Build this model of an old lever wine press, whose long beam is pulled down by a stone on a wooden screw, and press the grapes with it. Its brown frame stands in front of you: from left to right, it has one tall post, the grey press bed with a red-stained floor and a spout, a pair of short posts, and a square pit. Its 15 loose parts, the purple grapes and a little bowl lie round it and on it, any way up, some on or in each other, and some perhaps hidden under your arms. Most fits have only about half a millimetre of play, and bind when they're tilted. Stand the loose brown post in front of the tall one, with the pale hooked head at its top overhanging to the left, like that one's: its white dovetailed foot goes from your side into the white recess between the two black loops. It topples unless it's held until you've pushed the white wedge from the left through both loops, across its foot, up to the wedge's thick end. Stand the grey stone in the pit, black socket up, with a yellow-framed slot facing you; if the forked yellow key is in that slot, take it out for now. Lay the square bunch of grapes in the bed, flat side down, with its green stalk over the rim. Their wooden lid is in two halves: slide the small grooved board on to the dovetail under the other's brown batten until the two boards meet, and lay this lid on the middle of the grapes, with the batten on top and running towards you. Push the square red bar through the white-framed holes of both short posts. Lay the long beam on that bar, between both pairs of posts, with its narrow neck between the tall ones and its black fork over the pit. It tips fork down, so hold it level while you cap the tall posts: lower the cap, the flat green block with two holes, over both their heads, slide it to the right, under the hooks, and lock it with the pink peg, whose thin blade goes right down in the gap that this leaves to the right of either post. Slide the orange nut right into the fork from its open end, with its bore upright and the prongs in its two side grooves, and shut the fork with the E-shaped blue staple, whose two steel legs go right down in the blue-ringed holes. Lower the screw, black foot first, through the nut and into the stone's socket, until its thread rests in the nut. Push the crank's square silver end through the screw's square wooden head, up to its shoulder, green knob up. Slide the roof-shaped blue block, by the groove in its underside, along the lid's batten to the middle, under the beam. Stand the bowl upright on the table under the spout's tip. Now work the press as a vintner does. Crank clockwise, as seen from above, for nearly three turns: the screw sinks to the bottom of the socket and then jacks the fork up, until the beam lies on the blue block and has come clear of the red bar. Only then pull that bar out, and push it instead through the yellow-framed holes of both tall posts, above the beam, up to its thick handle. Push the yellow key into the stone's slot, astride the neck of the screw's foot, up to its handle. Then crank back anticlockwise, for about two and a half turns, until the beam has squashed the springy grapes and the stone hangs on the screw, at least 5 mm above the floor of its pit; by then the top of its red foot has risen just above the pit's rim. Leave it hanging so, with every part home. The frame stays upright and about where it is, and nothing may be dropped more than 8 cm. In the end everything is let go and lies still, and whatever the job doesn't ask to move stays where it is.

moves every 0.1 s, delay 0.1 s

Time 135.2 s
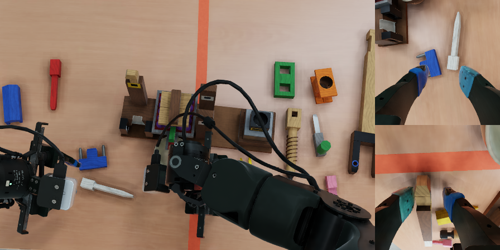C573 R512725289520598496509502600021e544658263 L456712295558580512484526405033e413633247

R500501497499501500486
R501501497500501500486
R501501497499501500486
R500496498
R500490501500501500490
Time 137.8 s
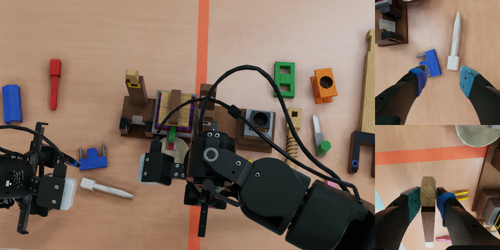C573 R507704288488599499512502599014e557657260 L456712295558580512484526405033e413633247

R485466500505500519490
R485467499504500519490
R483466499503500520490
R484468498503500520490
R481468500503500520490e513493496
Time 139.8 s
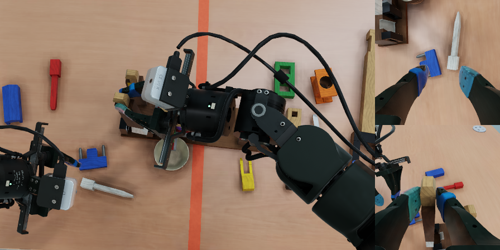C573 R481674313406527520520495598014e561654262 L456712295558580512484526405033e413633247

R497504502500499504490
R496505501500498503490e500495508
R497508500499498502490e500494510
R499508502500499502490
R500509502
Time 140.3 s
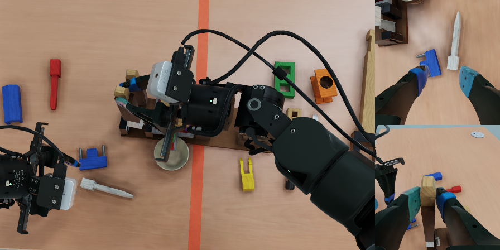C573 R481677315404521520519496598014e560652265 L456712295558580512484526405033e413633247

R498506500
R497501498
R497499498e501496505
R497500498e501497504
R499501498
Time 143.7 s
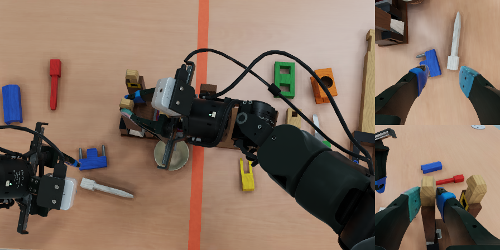C573 R480691315404520521521497598014e555654267 L456712295558580512484526405033e413633247

R501498503
R501498503
R501499503
R501499503
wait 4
R502501502
R503502503
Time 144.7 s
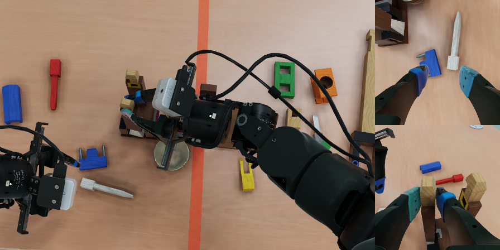C573 R480691315404520522522498597014e555654266 L456712295558580512484526405033e413633247

R502501503
hold
hold
hold
hold
hold
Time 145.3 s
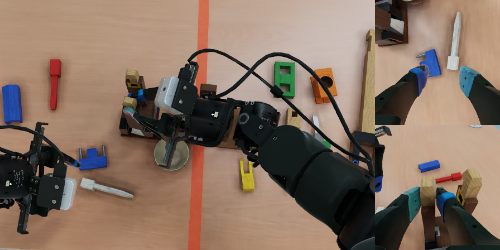C573 R481691316405520522522498597014e554654267 L456712295558580512484526405033e413633247

hold
hold
R499499502
R499499504
R500499504
R501499503
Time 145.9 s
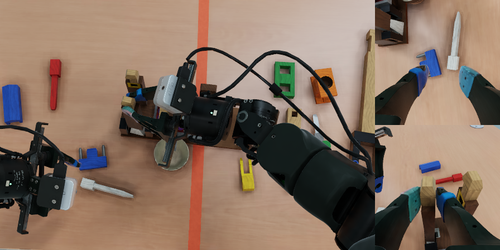C573 R481691316404520521521498598014e554654267 L456712295558580512484526405033e413633247

R501500503
R501500503
R501499503
R501499503
R501500503
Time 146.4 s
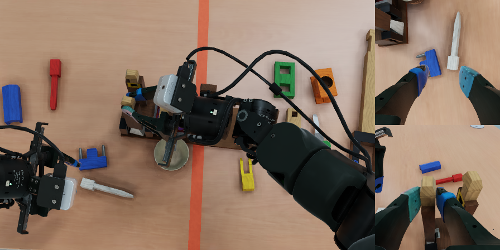C573 R481691317404519521521498598014e554654267 L456712295558580512484526405033e413633247

R501500503
R501500502
hold
hold
hold
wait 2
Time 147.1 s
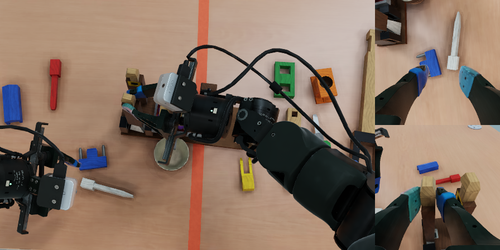C573 R481691317404519522522497597014e554654268 L456712295558580512484526405033e413633247

R498500499
R497499499
R497499499
R497500499499500500490
R498500499499499500490
R499501499499497500490
R499501499500496500490
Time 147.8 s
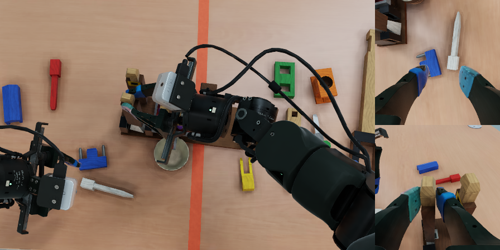C573 R480691318404520521522498598014e553653268 L456712295558580512484526405033e413633247

R499500499500497500490
R499500499500497500490
R499500499500496500490
R499500499500496500490
R499501500500497499490
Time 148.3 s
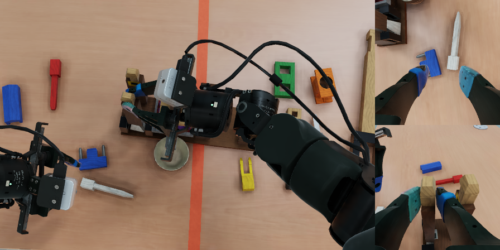C573 R481691318403520517517498599014e552652270 L456712295558580512484526405033e413633247

R499500500500497500490
R499500499500497500490
R499500499500497500490
R499500499500496500490
R500500500500496500490
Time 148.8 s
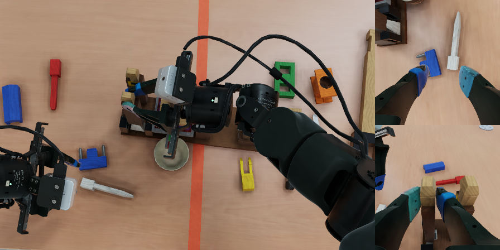C573 R481691318403520512512498599014e550651272 L456712295558580512484526405033e413633247

R500500500500497500490
hold
hold
hold
hold
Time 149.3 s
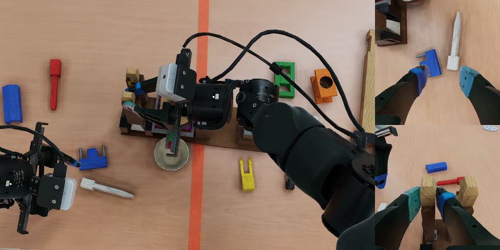C573 R481691319402520509509498600014e549651273 L456712295558580512484526405033e413633247

R500499499
R501498499
R501498499
hold
hold
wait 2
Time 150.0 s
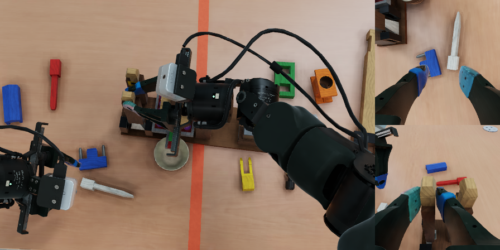C573 R481690318402520509509497600014e550650273 L456712295558580512484526405033e413633247

hold
R500502500
R500504501
R499503502
R499502503
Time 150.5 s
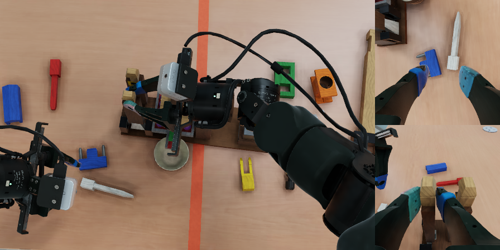C573 R481690319402519510510498600014e550650273 L456712295558580512484526405033e413633247

hold
hold
hold
hold
L499515499498503502500
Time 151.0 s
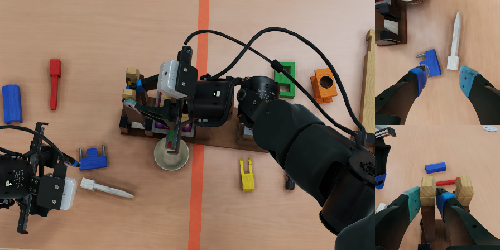C573 R481690319402519509509499600014e549650274 L456712295558580512484526405033e414634248

L497530499496505505500
L498535498495504505500
L503526501498502503500
L506519503
L508514502
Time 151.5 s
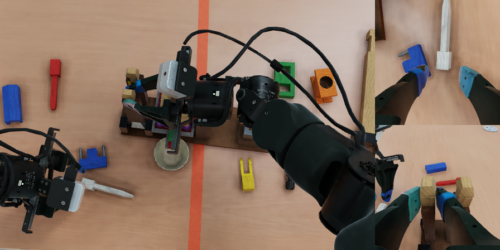C573 R481690319402519509509499600014e549650274 L456724294553584506478521405033e418641251

L507511501
L505508501
L504505501
L502503501500500500495
L501501500500500500495
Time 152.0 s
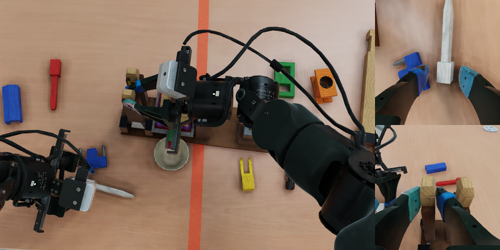C573 R481690319402519509509498600014e549650274 L459728295553584507478521405031e421644253

L501501500500500500495
L501500500500500500495
L501500499500500500495
L501500499500500500495
L500501500500500500495
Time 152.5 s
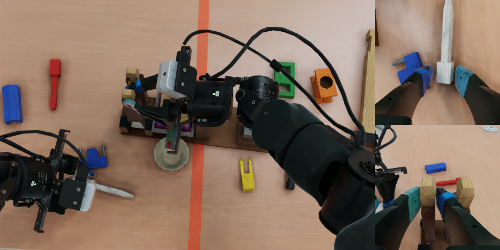C573 R481690319402519509509498600014e548650274 L459728295553584507478521405023e422645253

L500500500500500500495
L501500500500500500495
L500500500500500500495
L500500500500500500495
L500500500500500500495
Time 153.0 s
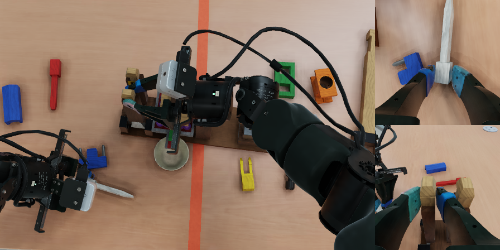C573 R481690319402519509509498600014e548650274 L459728295553584507478521405017e422644253

L500500500500500500495
L499496499499500500508
L498491499
L495483502
L490477506
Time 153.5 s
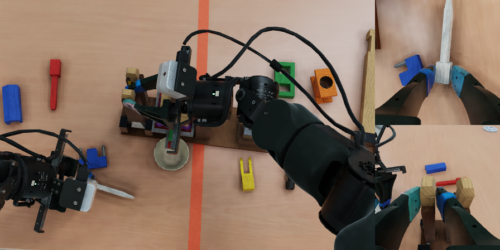C573 R481690319402519509509498600014e548650274 L459726295554584505477520405016e420643252

L494484506
L499492505
L502498502
L501498502
L500499502
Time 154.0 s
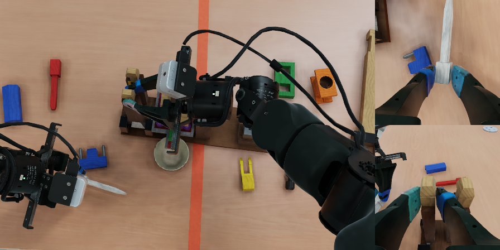C573 R481690319402519509509498600014e548650274 L457722296553585505477521405016e418640252

L500499502
L500499502
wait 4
L493499513500497500500
L486499526499495500500
L486499524500496501500
